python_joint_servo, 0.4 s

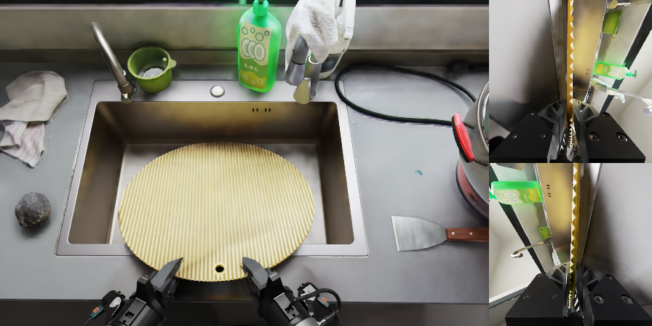R joints -160 -85 81 -138 88 20 -4, 204 -30 215, 76 53 -37, -44 0 -90, 6. L joints 58 -13 31 -140 -154 -48 -41, 204 95 216, 80 -44 -41, 45 -1 89, 6. Camera 98 -30 922, 42 0 -91, 0 -100 0
right.servo_j([-2.787, -1.479, 1.410, -2.410, 1.544, 0.347, -0.062])
right.gripper.move(0.006)
left.servo_j([1.019, -0.222, 0.539, -2.450, -2.684, -0.842, -0.721])
left.gripper.move(0.006)

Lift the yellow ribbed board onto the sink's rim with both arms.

right.servo_j([-2.860, -1.421, 1.389, -2.357, 1.429, 0.264, 0.234])
right.gripper.move(0.000)
left.servo_j([1.134, -0.289, 0.560, -2.368, -2.628, -0.926, -0.957])
left.gripper.move(0.000)
